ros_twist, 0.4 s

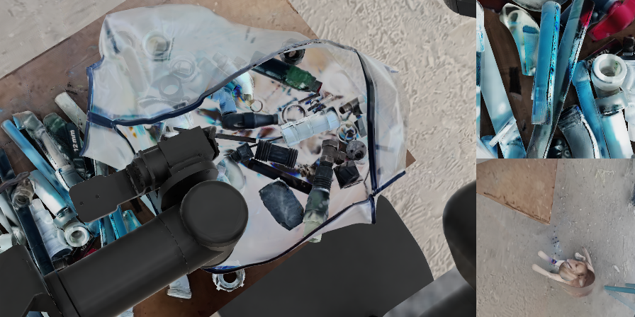R 366 -326 241, 78 24 -58, 28 -96 -2, 105. L 350 227 94, 15 22 -96, 98 -13 12, 3. Camera 164 182 970, 17 -11 -98, -54 -84 0

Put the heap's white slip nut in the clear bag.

right_twist: {linear: {x: 0.000, y: 0.000, z: 0.000}, angular: {x: 0.00, y: 0.00, z: 0.00}}
right_gripper: {position: 0.105}
left_twist: {linear: {x: 0.011, y: -0.085, z: 0.010}, angular: {x: 0.13, y: -0.13, z: -0.68}}
left_gripper: {position: 0.000}
